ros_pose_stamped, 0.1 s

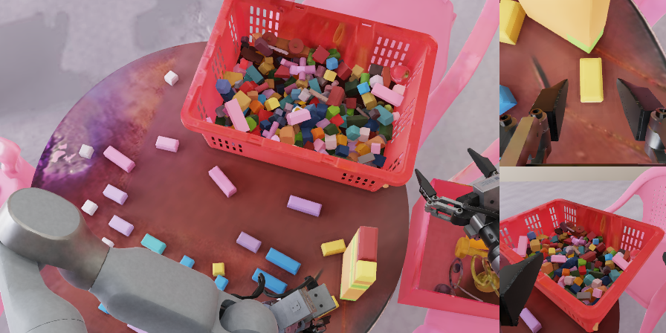R 419 -321 326, 93 28 -25, 29 -96 -1, 98. L 237 -124 53, 21 -54 -82, -93 -36 0, 45. Camera 74 34 1223, 38 -4 -93, -9 -100 0
right_pose: {position: {x: 0.4189, y: -0.3205, z: 0.3261}, orientation: {x: -0.782, y: -0.112, z: -0.606, w: 0.092}}
right_gripper: {position: 0.0984}
left_pose: {position: {x: 0.2374, y: -0.1244, z: 0.0528}, orientation: {x: 0.786, y: -0.540, z: 0.249, w: 0.169}}
left_gripper: {position: 0.0455}

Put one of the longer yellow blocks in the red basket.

left_pose: {position: {x: 0.2372, y: -0.1252, z: 0.0375}, orientation: {x: 0.788, y: -0.537, z: 0.249, w: 0.168}}
left_gripper: {position: 0.0461}
